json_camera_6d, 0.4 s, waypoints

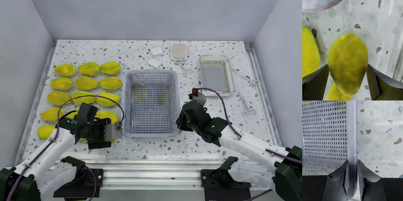R 125 88 942, -26 -23 94, 94 15 30, 14. L -212 159 950, 42 27 87, 6 94 -32, 64. Camera 962, 0 -49 -87
{"right": {"position": [0.125, 0.088, 0.942], "rotation": [0.211, -0.962, -0.175, 0.942, 0.152, 0.298], "gripper": 0.014}, "left": {"position": [-0.212, 0.159, 0.950], "rotation": [0.904, -0.189, -0.384, 0.061, 0.945, -0.323], "gripper": 0.064}}

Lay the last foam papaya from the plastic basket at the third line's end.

{"right": {"position": [0.125, 0.088, 0.942], "rotation": [0.211, -0.962, -0.176, 0.943, 0.152, 0.297], "gripper": 0.000}, "left": {"position": [-0.213, 0.152, 0.964], "rotation": [0.907, -0.176, -0.382, 0.059, 0.953, -0.298], "gripper": 0.036}}
